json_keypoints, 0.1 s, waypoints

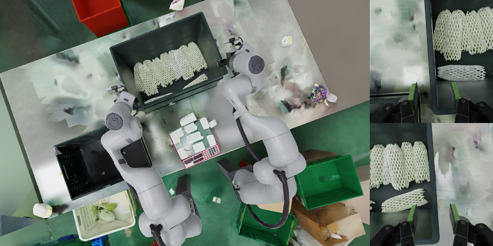R 799 -342 394, 48 -2 -88, -5 -100 0, 55. L 789 257 389, 46 -2 -89, -4 -100 0, 55. Camera 493 22 1355, 6 -2 -100, -37 -93 -1
{"right": {"points": [741.3, -339.3, 498.9, 800.4, -304.1, 393.7, 796.9, -379.1, 393.4]}, "left": {"points": [734.6, 259.4, 495.4, 787.6, 219.9, 388.6, 791.0, 294.4, 388.7]}}

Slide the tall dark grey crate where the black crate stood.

{"right": {"points": [752.5, -337.2, 500.2, 808.5, -300.2, 393.9, 808.0, -375.2, 394.0]}, "left": {"points": [746.5, 263.2, 497.0, 800.1, 226.3, 389.5, 800.4, 300.9, 390.0]}}
